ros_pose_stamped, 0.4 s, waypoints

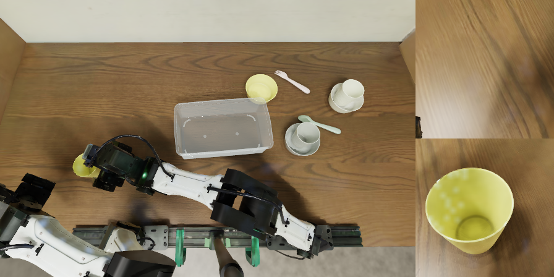R 215 351 104, 21 80 -57, 97 -26 -1, 92. L 105 507 172, 25 59 -77, 93 -38 1, 92. Camera 63 32 788, 32 0 -95, 0 -100 0
right_pose: {position: {x: 0.2146, y: 0.3515, z: 0.1044}, orientation: {x: -0.703, y: -0.538, z: -0.367, w: 0.287}}
right_gripper: {position: 0.0918}
left_pose: {position: {x: 0.1046, y: 0.5069, z: 0.1716}, orientation: {x: -0.780, y: -0.526, z: -0.285, w: 0.184}}
left_gripper: {position: 0.0916}

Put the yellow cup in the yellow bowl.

right_pose: {position: {x: 0.1994, y: 0.3739, z: 0.1229}, orientation: {x: -0.674, y: -0.552, z: -0.375, w: 0.316}}
right_gripper: {position: 0.0925}
left_pose: {position: {x: 0.0999, y: 0.5222, z: 0.1998}, orientation: {x: -0.760, y: -0.531, z: -0.305, w: 0.218}}
left_gripper: {position: 0.0927}
